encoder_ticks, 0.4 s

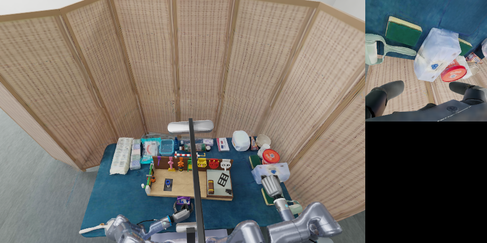R joints 11 -47 -8 -106 -85 89 -57, 310 -492 252, 41 -40 -82, 87 45 21, 64, tips -15 87 132, -23 144 135, -28 81 85, -45 82 78, -63 85 72. L joints -33 -113 6 -59 118 64 96, 299 24 21, 86 -10 -49, -12 -99 -1, 95, tips 0 69 142, 10 156 147, 16 84 79, 34 90 74, 51 88 66. Camera -105 22 1252, 69 -2 -73, -5 -100 -2
2169,1515,1951,837,1078,3059,1400,64,-15,87,132,-23,144,135,-28,81,85,-45,82,78,-63,85,72,1676,760,2118,1377,3388,2781,3142,95,0,69,142,10,156,147,16,84,79,34,90,74,51,88,66

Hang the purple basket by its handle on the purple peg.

2169,1515,1951,837,1078,3059,1400,68,-15,88,131,-23,144,135,-28,82,85,-45,82,78,-63,85,73,1676,760,2117,1377,3385,2781,3142,40,0,74,139,11,150,148,16,84,79,34,90,74,51,88,66
